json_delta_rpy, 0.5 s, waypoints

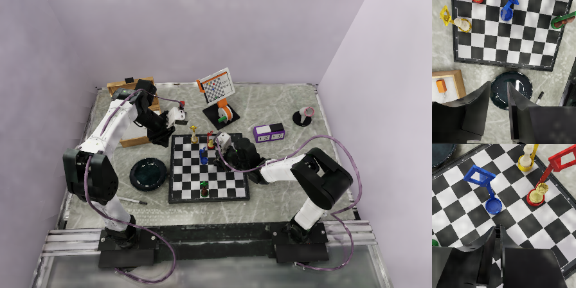R 288 -13 63, 49 73 -47, 82 -57 -2, 7. L 312 168 183, 1 -54 -84, -99 -12 7, 25. Camera -173 22 953, 52 -4 -86, -4 -100 2

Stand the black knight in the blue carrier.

{"right": {"position": {"x": -1.6, "y": 16.2, "z": 19.3}, "rotation": {"roll": 3.6, "pitch": -4.0, "yaw": 3.9}, "grip": 0.00}}
